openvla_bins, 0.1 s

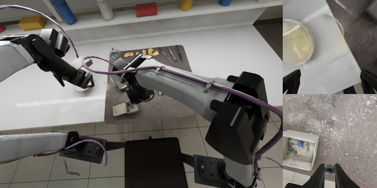R -2 26 522, 6 39 92, 89 -43 12, 13. L -270 -57 510, 14 27 95, 91 35 -23, 79. Camera 557, -7 -42 -91

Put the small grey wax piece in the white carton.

120 130 126 132 128 133 22 128 128 128 128 128 128 228
